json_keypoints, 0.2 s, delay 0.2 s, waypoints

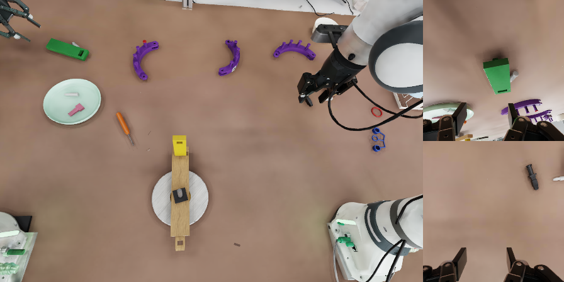R 339 -347 207, 0 1 -100, 3 -100 -1, 58. L 656 540 95, -17 -72 -68, 88 -42 22, 60. Camera -3 7 706, 38 -11 -92, -4 -99 10
{"right": {"points": [339.4, -348.0, 326.7, 338.0, -308.2, 207.0, 340.1, -386.3, 206.4]}, "left": {"points": [676.3, 626.2, 175.8, 690.8, 523.4, 103.5, 620.6, 557.0, 85.7]}}

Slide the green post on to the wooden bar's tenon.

{"right": {"points": [338.7, -348.5, 326.7, 338.0, -308.4, 207.1, 340.1, -386.0, 206.3]}, "left": {"points": [708.2, 572.0, 191.8, 680.4, 492.0, 97.8, 642.2, 561.1, 84.4]}}
